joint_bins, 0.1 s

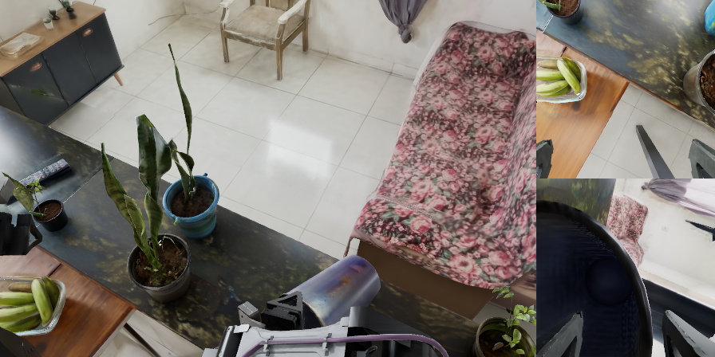R joints 76 121 83 -79 65 15, 224 -38 130, 83 -41 -37, 44 8 89, 50. L joints 41 88 101 -82 18 36, 277 479 296, 46 -3 -89, 1 -100 4, 90. Camera -111 -2 894, 66 3 -75, 2 -100 -2

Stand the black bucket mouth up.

127 128 127 129 128 128 143 128 128 128 128 128 128 255
